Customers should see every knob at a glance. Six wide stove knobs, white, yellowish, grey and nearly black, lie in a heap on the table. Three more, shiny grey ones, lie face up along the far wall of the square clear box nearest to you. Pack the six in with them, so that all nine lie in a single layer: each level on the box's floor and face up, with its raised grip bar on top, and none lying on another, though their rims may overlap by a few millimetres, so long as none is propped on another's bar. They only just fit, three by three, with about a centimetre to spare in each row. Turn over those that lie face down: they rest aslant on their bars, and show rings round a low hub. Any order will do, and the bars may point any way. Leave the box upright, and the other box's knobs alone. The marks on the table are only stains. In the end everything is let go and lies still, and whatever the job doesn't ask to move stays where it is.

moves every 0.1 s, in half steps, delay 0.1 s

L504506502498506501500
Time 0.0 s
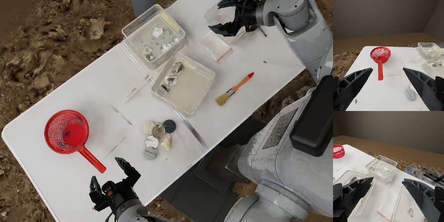C576 R539703384426559531535495593079e632690307 L451704258448557564577497564079e557690194

L511512505496510505500
L522526509492520509495
L531536512488528511495
L533540511487532512493
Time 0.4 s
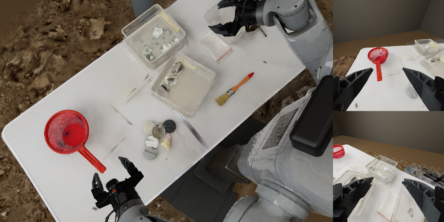C576 R539703384426559531535495593079e632690307 L454707260452556568583504556076e558688191

L535542511487534512495
L533540511485534513493
L533540511485534513495
L532536509488534514493
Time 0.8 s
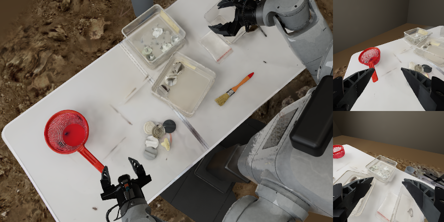C576 R539703384426559531535495593079e632690307 L460714263463558573593518533068e556684183

L532536509488534514495
L529534509485532513493
L527532510485534513495
L526530508488534514493
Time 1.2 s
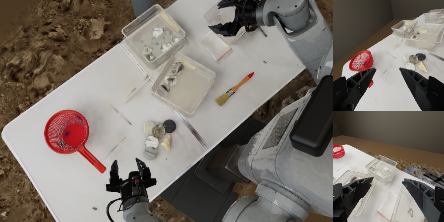C576 R539703384426559531535495593079e632690307 L466720265474561575595530508060e552680178

L523530508488534514500
L523526508486534515494
L520524507486534515500
L520522507488534514493
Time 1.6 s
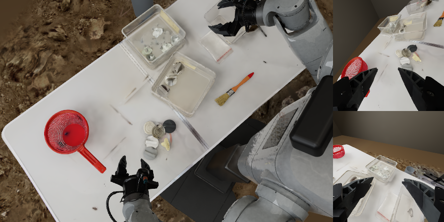C576 R539703384426559531535495593079e632690307 L470725266486566574590540481052e545678174

L518522507488534514495
L516520508486534515493
L516520508486534515495
L515516507486534515493
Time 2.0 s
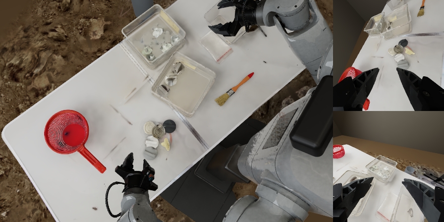C576 R539703384426559531535495593079e632690307 L474729268496572570577547457044e537675172

L514516505486534515495
L512514506489534515493
L514514505489534515495
L511514505486534515493
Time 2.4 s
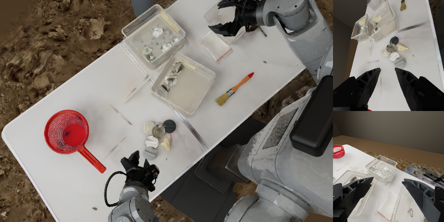C576 R539703384426559531535495593079e632690307 L477733269505578562555550433035e528673171

L510512503486534515495
L508510504487534517495
L508510504487534517500
L508506504488534514500
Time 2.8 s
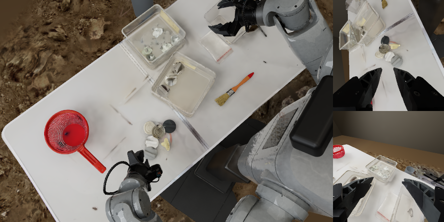C576 R539703384426559531535495593079e632690307 L479735269509584553535548419029e521671172

L505506504488534514500
L502506503487534517500
L502506503487534517500
L504502502489536515500
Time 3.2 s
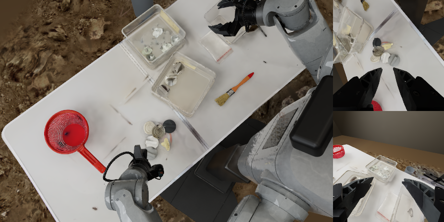C576 R539703384426559531535495593079e632690307 L480736269511590543508542410028e515671174

L502500503489536515500
L501500502487534517500
L501500504487534517500
L501500504489534515500
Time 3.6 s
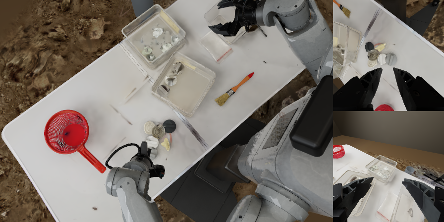C576 R539703384426559531535495593079e632690307 L480737269510594532481533408028e509670177

L501498504489534515500e459482515
L502498503493520508500e468480506
L501498502497508502500
hold
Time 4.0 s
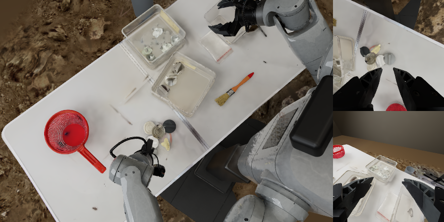C576 R539703384426559531535495593079e632690307 L481737270508597524462525411028e504669180

hold
hold
L500512500
L501524502
L505546504501500502500
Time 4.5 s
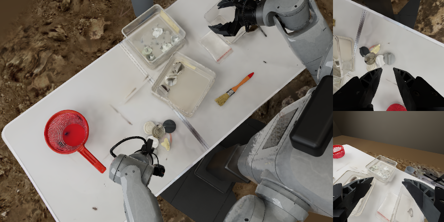C576 R539703384426559531535495593079e632690307 L480738270507597524462525411028e504669180

L508556507e508510504
L512550503500500500500e502506503
L504538502
L504532505
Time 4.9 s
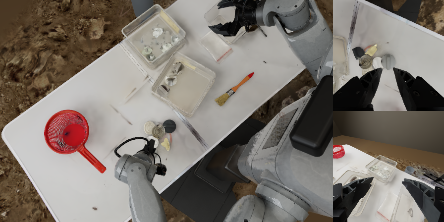C576 R539703384426559531535495593079e632690307 L481747271506597525461525411028e505672181

L506530505501498502500
L505524504
L507520502
L502516503e492498503
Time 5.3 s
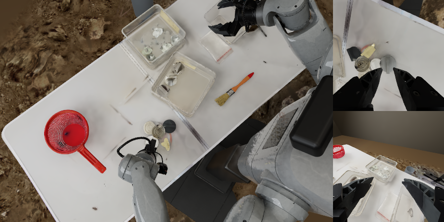C576 R539703384426559531535495593079e632690307 L481752272504597525462525411028e506674182

L502514503e490496503
L498512501
L498512501
L500512503
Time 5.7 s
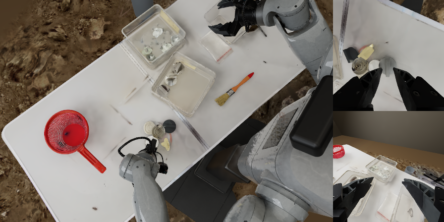C576 R539703384426559531535495593079e632690307 L482755272504597525462525411028e506674183

L501508502
L501504502501500502473
L501500502501500502473
L503500500500500500486
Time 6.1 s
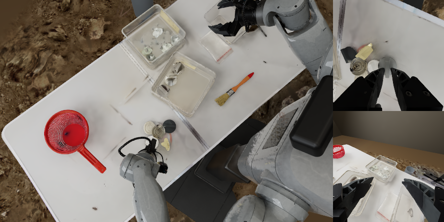C576 R539703384426559531535495593079e632690307 L481756273504597526462525411013e506674183

L502500499500500500491
L502500499500500500492
L500500500500500500492
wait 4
L500482500
L500466500
L507442520496504501492
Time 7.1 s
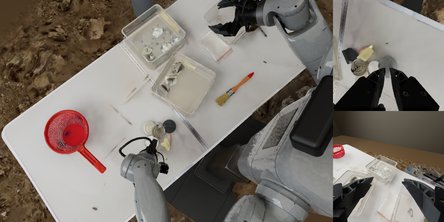C576 R539703384426559531535495593079e632690307 L482755272504597525462525411010e505674184

L516428533491506502492
L530440558494506502492
L538464562494506502492
L545476564493506500492e469518565
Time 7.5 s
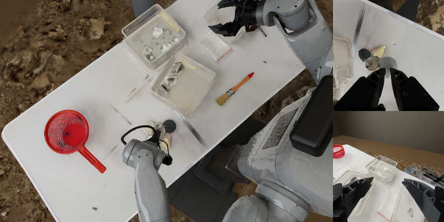C576 R539703384426559531535495593079e632690307 L487743280504598518459518411010e501676190

L525484541496504501492e462494540
L522486541495506504492
L532486546491506502492
L545480564493508500492e445484580
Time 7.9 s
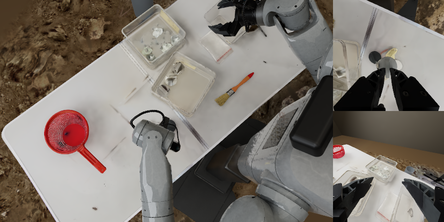C576 R539703384426559531535495593079e632690307 L493741287504599513456513411010e497678200

L525486541494504502492e444468556
L520488540494506505492
L531488549490506503492
L542484561490506503492e447454601
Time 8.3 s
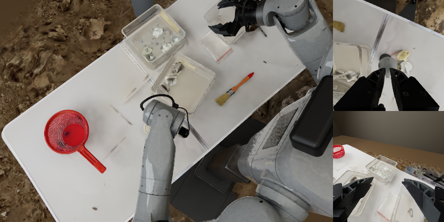C576 R539703384426559531535495593079e632690307 L500738297504600508454509412010e488675213

L518490539494504505492
L520496540494506502492
L532498551490506500492e487472587
L538496559490506503492e489464600
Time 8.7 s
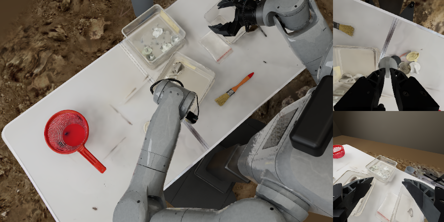C576 R539703384426559531535495593079e632690307 L509736308505600501450503413010e483668230

L520498540494504505492
L516500533495502504492
L518500529494502502492e500474554
L520500530e497466554
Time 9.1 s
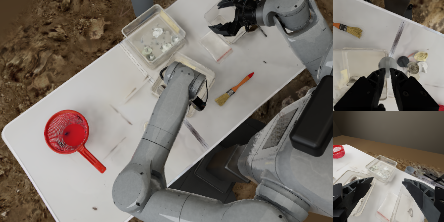C576 R539703384426559531535495593079e632690307 L513736315503600497449499414010e482665243

L508500524497502502492
L509500518496502501492
L509500516e499472533
L507500512e495462531
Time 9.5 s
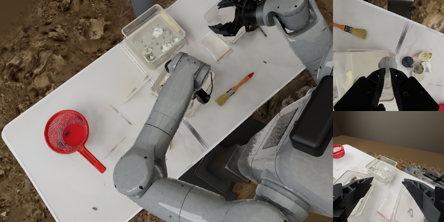C576 R539703384426559531535495593079e632690307 L516736319503600494448496415010e483660251

L498498511498502504492
L503500510
L505500511
L504500509497500500492e497462527
